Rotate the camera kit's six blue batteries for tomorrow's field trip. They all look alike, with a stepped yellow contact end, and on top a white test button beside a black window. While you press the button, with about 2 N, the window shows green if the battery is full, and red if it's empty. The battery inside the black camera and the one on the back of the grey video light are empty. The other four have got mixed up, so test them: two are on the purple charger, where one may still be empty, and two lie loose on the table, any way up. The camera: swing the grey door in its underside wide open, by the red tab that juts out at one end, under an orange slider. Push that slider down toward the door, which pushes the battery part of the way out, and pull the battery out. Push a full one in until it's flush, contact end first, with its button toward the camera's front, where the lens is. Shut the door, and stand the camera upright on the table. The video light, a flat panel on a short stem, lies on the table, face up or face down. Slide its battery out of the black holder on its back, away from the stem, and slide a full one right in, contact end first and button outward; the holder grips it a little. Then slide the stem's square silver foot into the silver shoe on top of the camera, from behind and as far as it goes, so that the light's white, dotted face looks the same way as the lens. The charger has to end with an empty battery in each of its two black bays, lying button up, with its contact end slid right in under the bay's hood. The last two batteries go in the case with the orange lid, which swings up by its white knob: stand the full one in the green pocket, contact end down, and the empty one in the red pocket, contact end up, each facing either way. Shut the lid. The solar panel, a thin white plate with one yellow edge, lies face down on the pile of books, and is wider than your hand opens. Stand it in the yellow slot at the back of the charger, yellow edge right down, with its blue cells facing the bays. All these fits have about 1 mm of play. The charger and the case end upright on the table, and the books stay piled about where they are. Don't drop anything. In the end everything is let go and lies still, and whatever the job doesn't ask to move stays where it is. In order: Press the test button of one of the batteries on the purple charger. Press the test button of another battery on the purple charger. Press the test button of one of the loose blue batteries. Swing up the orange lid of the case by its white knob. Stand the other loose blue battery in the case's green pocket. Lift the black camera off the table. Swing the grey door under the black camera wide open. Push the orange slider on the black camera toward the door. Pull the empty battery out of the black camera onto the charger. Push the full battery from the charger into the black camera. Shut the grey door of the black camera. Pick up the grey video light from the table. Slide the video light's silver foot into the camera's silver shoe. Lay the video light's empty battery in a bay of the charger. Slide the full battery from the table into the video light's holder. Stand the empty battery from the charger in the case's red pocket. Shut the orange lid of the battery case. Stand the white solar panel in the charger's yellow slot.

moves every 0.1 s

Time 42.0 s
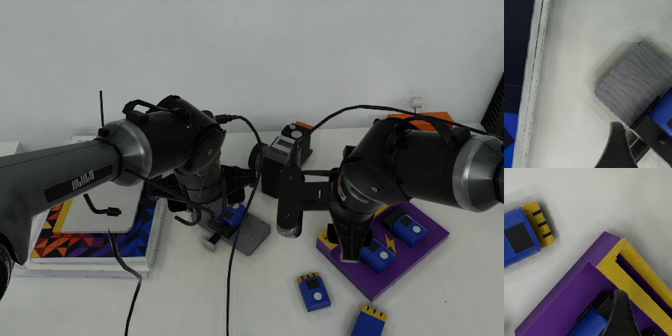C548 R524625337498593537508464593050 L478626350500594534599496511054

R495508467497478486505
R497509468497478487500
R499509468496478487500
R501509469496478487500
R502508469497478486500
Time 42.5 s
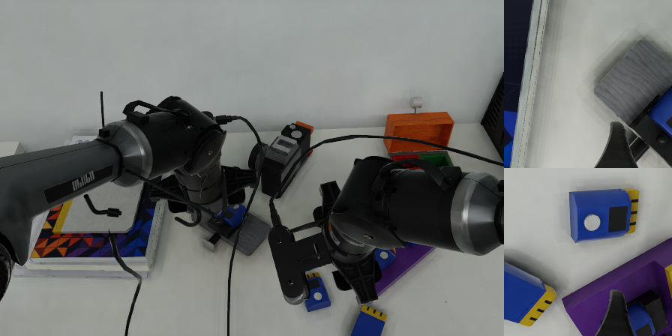C548 R522628323503595532473469591053 L478626350500594534599496511054

R503508470497478486500
R503508470497479486500
R505508471497479486500
R506508471497479486500
R508508472497478486500
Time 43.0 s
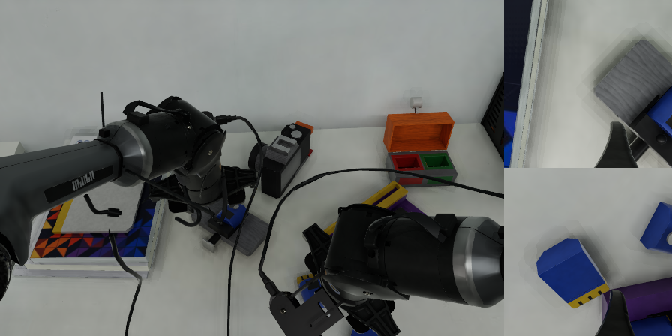C548 R523630311509595531443480579053 L478626350500594534599496511054

R508508474497478486500
R507505483498485490500
R507504485498487491500
R508504486498488492500
R508505485498487491500
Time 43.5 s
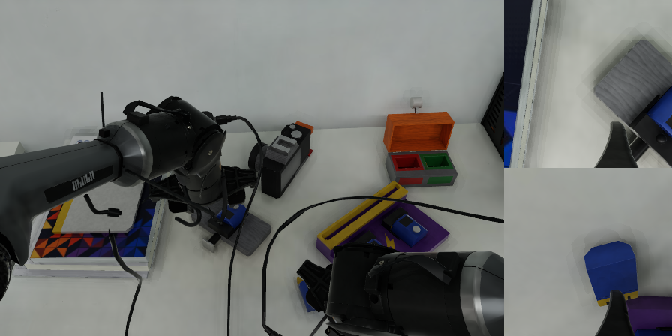C548 R525632304514594531425489565053 L478626350500594534599496511054

R507504489498490493500
R506503491499492494500
R506502492499493494500
R507503491499492493500
R507503491499492493500
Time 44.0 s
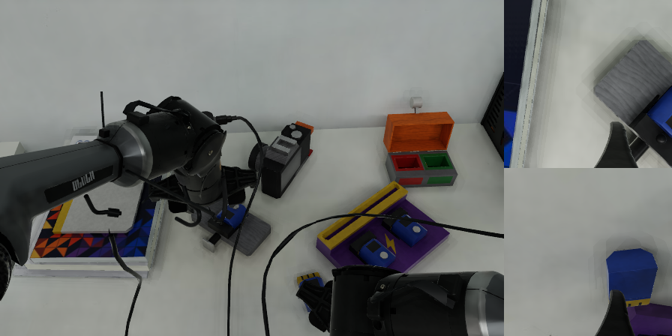C548 R527632301516594531418495556053 L478626350500594534599496511054

R507503491499492493500
R507502492499493494500
R506502495499495496500
R505502497499498497500
R504501499
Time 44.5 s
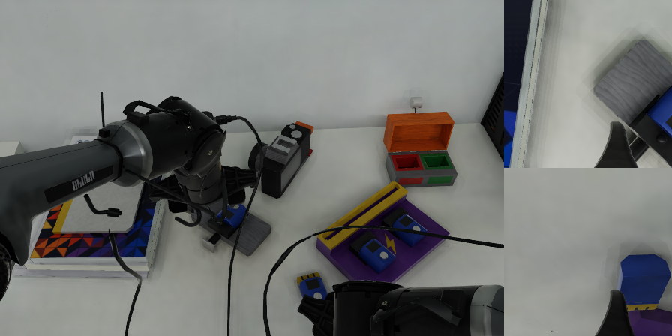C548 R528633299518593532414499551053 L478626350500594534599496511054

R503501499
R503501499
R503501499
R503501499
R502501499
hold
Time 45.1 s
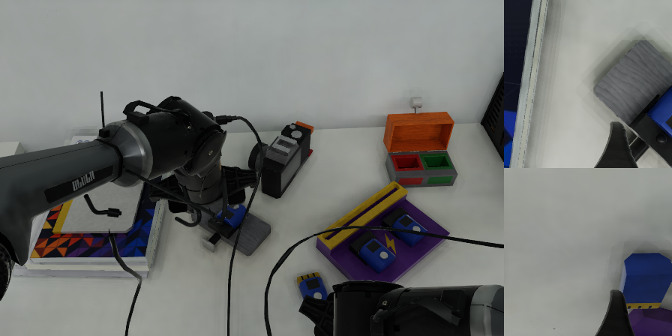C548 R528633298519593532414500550053 L478626350500594534599496511054

hold
hold
R502510503
R504516506
R504519508
R503518509
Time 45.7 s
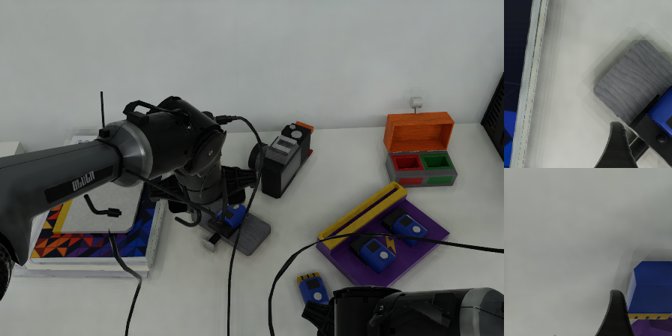C548 R530636299519593531413502549053 L478626350500594534599496511054

R502516508
R503514507
R502513506
R501510505
R501509505
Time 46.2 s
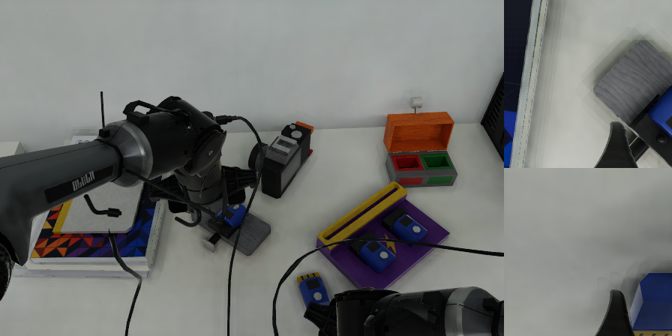C548 R531640301519593532413502549053 L478626350500594534599496511054

R501510505
R502511505
R502509504
R501506503
R500504503
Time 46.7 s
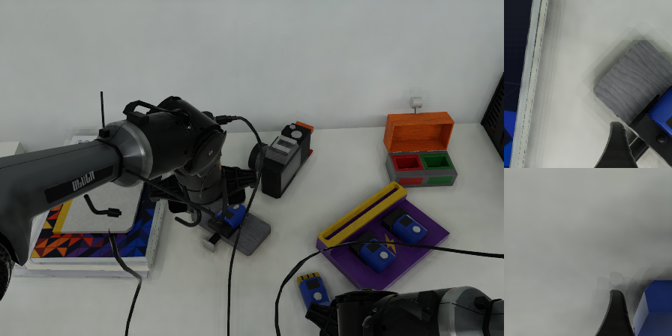C548 R531643302519593532413501549053 L478626350500594534599496511054

R500504503
R500504502
R500503502
hold
R500501501500501500469
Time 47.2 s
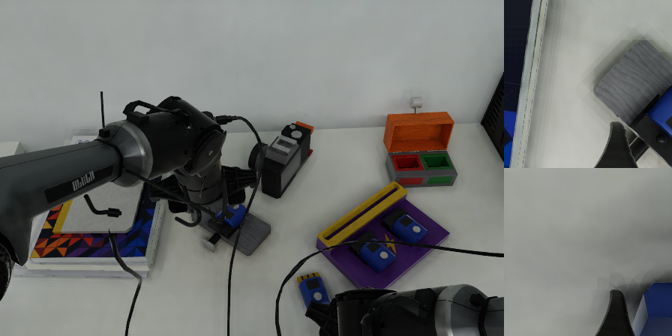C548 R531644302519593531413501550047 L478626350500594534599496511054

R500500500500501499469
R500500500500500500481
R500499500500500500489
R500499500500500500489
R500499500500500500489
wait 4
R500493500
R500486499
R500479499
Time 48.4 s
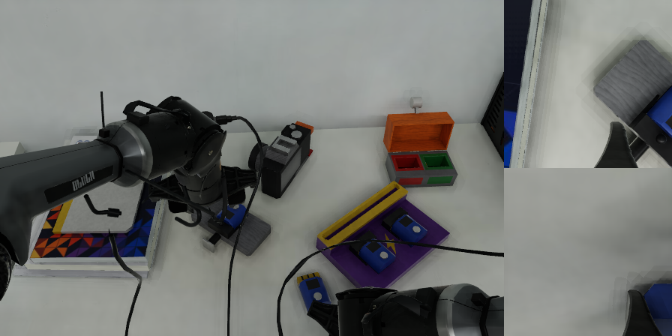C548 R532642302520593531413502550034 L478626350500594534599496511054

R498475499
R495480503500505507490
R492486507501510513490
R490490510501514517490
R487490513502516520490
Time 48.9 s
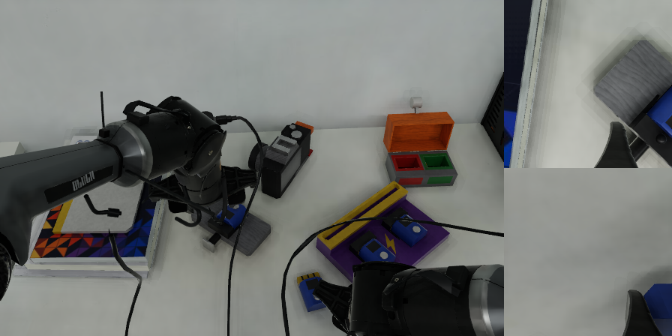C548 R531637304515594530419494559034 L478626350500594534599496511054

R487490514502517521490
R487489515502518521490
R488489515502518520490
R489488515502518520490
R490487517503518521490
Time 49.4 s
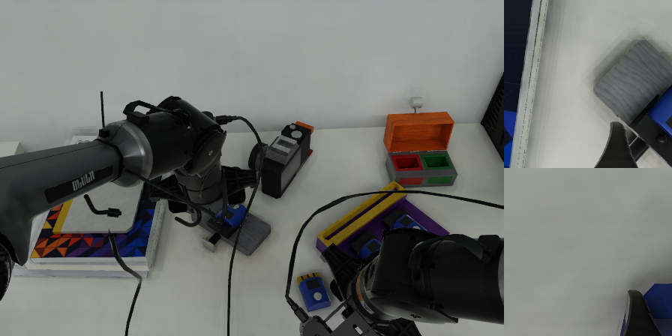C548 R528634310499595531439475575034 L478626350500594534599496511054

R490486518503518521490
R491486519503518521490
R492485520503518520490
R493484521503518520490
R494484522503518520490
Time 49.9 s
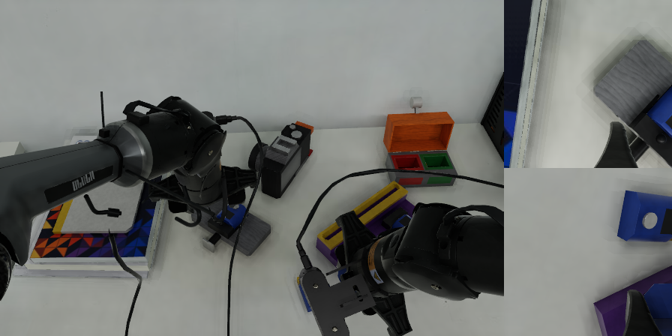C548 R526631318486592536467461586034 L478626350500594534599496511054

R495483523504518521490
R496483524504518521490
R497482526504518521490
R498482527504518520490
R500482528504519520490
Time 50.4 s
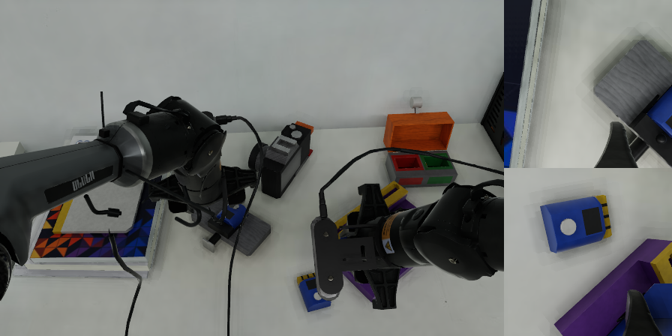C548 R526627327475586545499454589034 L478626350500594534599496511054

R501482529504519520490
R503482530505519520490
R504483532505519520490
R506485533505519520490
R508487533504519519490
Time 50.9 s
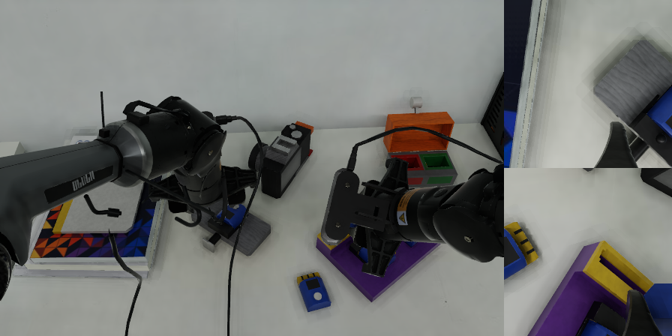C548 R529623338470577556532453582034 L478626350500594534599496511054

R511487534504519520490
R512487535505519520490
R514487536506519519490
R516487537506519519490
R519488537506519519490
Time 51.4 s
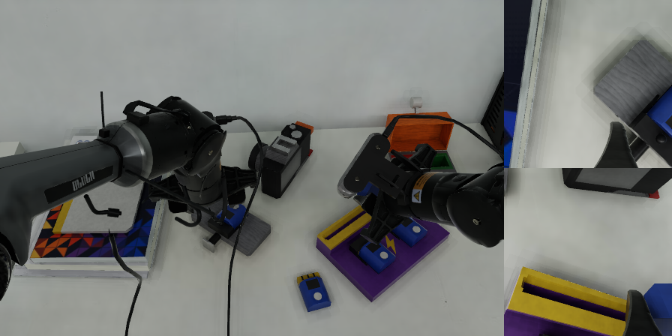C548 R535622350470569566562461568034 L478626350500594534599496511054

R521489537506520519490
R524490537507520518490
R526491536507520518490
R530492536508520518490
R532493535508520518490
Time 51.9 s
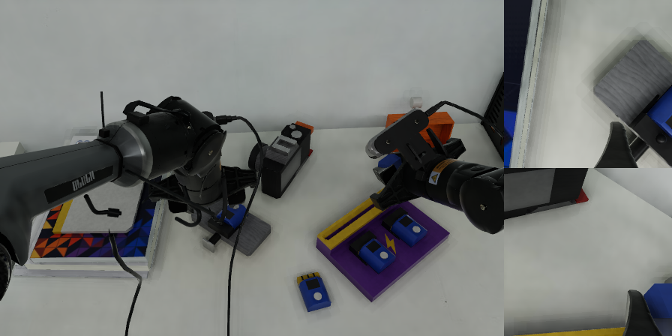C548 R547622363477560577585474546034 L478626350500594534599496511054

R535494534509520517490
R536494532509520516490
R526492524508514512490
R526493521507513511490
R526493520507513510490
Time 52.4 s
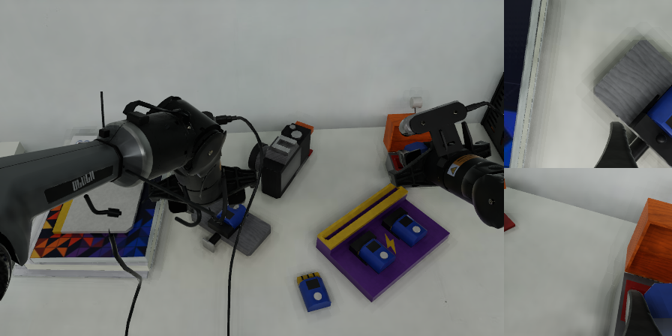C548 R559624372486552584596487524034 L478626350500594534599496511054

R527494520508513510490
R518492515507509507490
R516491513507508506490
R515491512506507505490
R516492512506507505490
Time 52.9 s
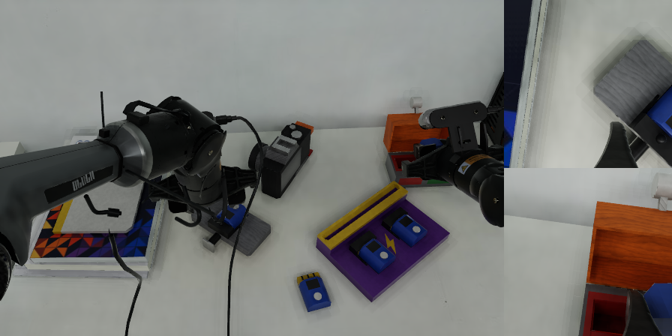C548 R566625375492549587599493513034 L478626350500594534599496511054

R515492511506507505490
R512491510506506504490
R511491509506505504490
R510491509506505504490
R511491510506505504490
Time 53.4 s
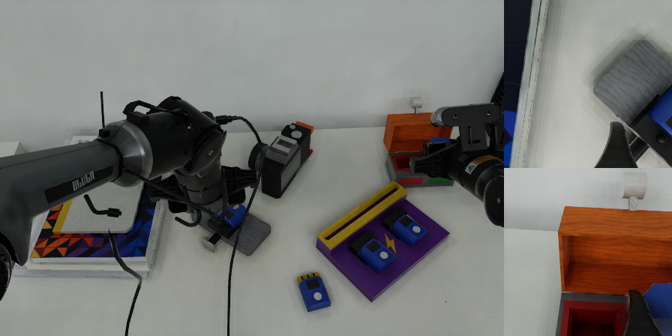C548 R570626377496547588600497507034 L478626350500594534599496511054

R509491509506505503490
R507490508505503502490
R504489507505502502490
R503489506505502501490
R502490506505501501490
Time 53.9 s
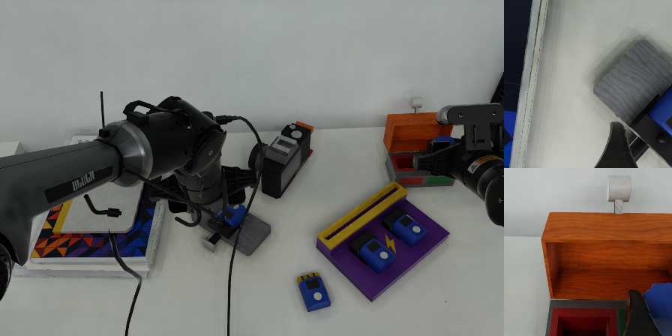C548 R573626378498545589600499503034 L478626350500594534599496511054

R501490506504501500490
R501491505503501500490
R501494503
R500497501
R500498500
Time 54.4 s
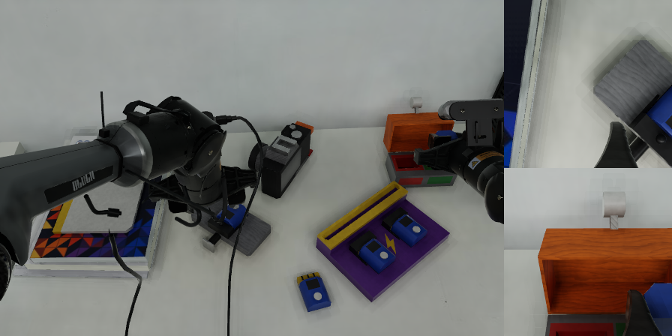C548 R573624379499543590600500502034 L478626350500594534599496511054

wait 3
R499501499
R499504499
R499506499
R499509499
R499512498
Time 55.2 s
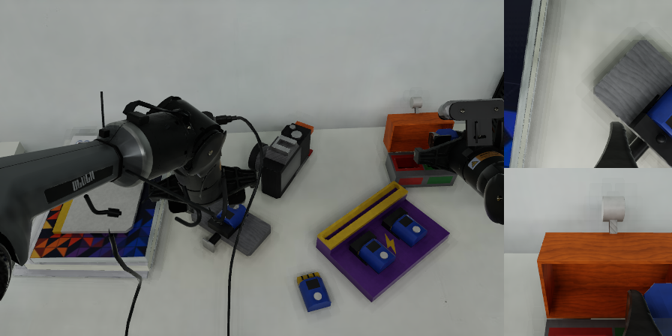C548 R573624380499541591600499502034 L478626350500594534599496511054

R499514498
R499512497
R499510497
R499508495
R498509493
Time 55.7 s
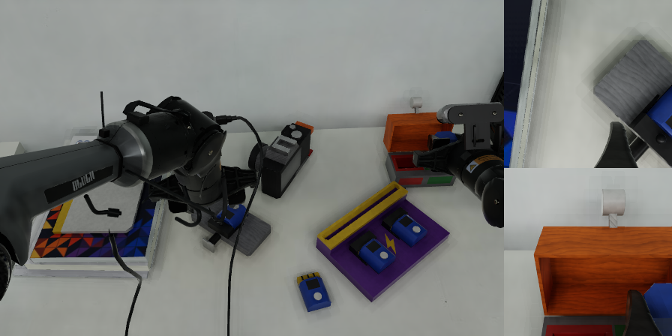C548 R573626380499541591600499502034 L478626350500594534599496511054

R498509492
R498509491498499501490
R499508493
R499506494
R497509496
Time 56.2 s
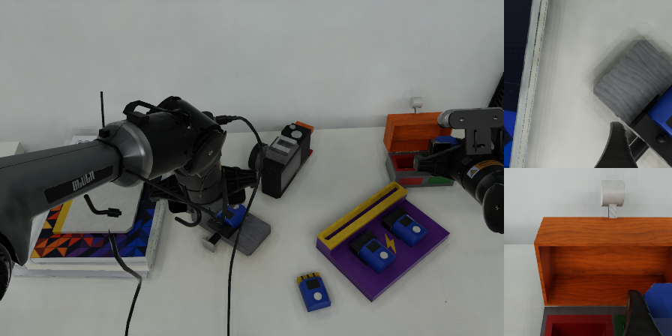C548 R573627379499541591600499502034 L478626350500594534599496511054

R497512496
R497513497
R497516497
R497518497
R498519497
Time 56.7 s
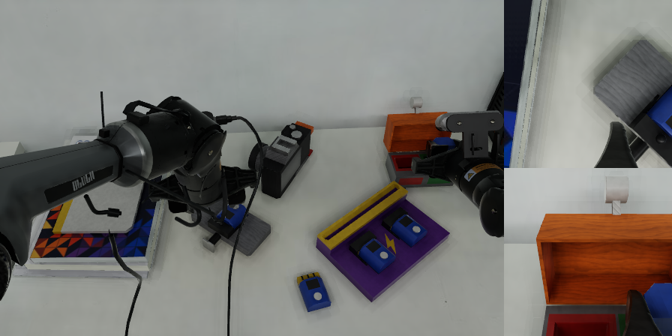C548 R573629379499540592600499502034 L478626350500594534599496511054

R499516496
R499510497
R499506498
R499506498
R499506497
R499506497
R499505498
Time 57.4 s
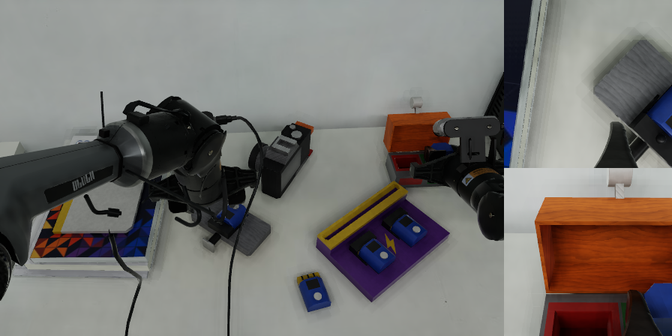C548 R573631379498541591600499502034 L478626350500594534599496511054

R500504498
R500504498
R500503498
R500502499
hold
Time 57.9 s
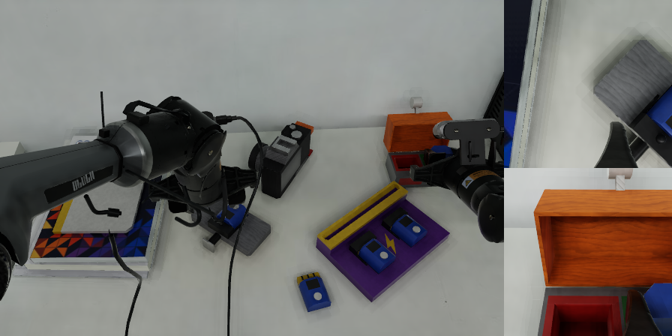C548 R573632378498542591600500503034 L478626350500594534599496511054

hold
hold
R500500500500500500514 L509496508500508500505
R500500500500500500507 L519492516501516500505
L526489523502522501507
L526490524502524501505
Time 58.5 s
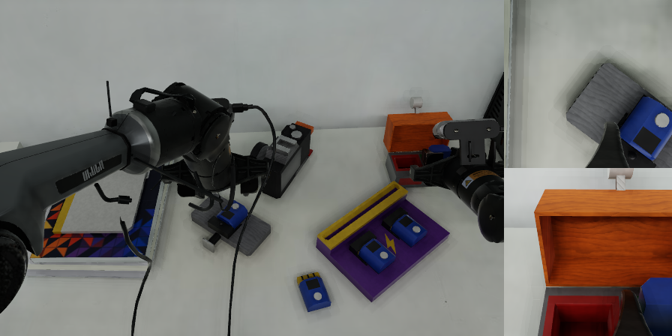C548 R573632378498542591600499503041 L484623355507593536600494495061

R500495494 L525491522503524502507
R500490489 L524491520503524502505
R500490490 L516495513502516502500
R500485490 L514495512502515502500
R499484490 L513496511502514501500
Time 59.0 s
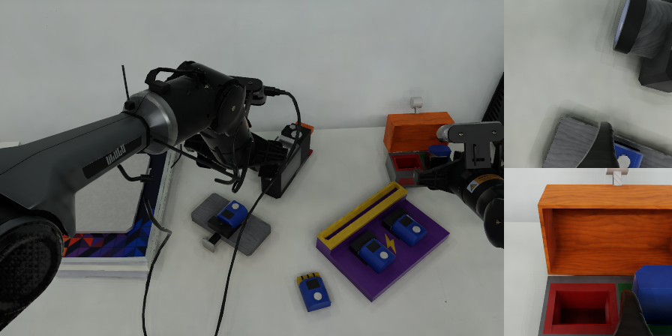C548 R573630374498543590600499503041 L493619361516592537595496469067

R499485490 L513496511502515501500
R499488493 L509497508501510501500
R499492496 L507498507501508501500
R499494498 L506499507501508501500
R499495499 L506499507501508501500
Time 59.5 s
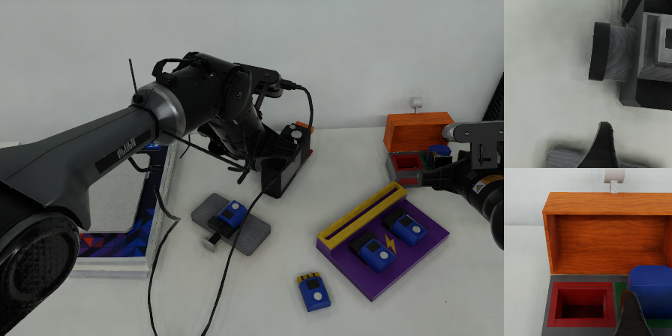C548 R573628372498543590600499503041 L498617364521591537590497456067

R500495499 L506498507501508501500
R499495499 L505498506501507501500
R500497500 L505498506502507501500
R500499500 L504499505501506501500
L502500504501504501500
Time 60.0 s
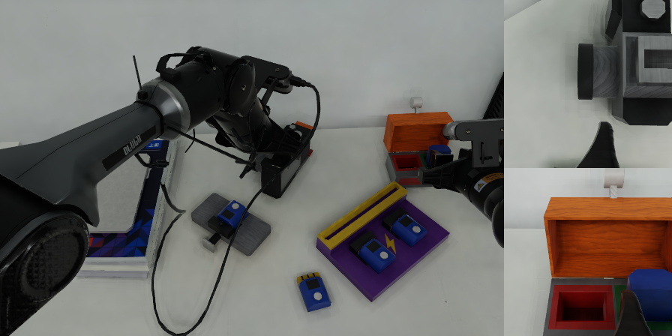C548 R573627372498542591600500503041 L501616366524590537585498448067

L500501503
L499502502
L498502503
L498502503
L499501502
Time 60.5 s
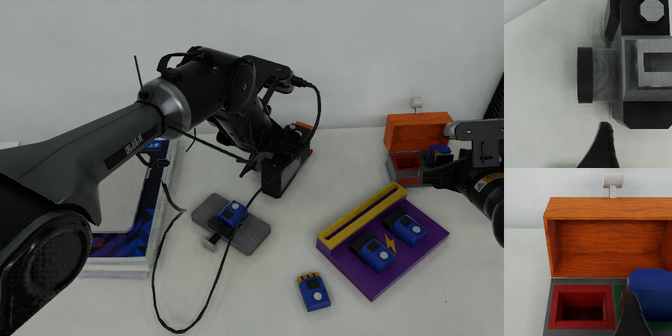C548 R573627372498542591600500502041 L501616366524590537584499447067

hold
hold
hold
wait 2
L502509503
L504517506499500500500
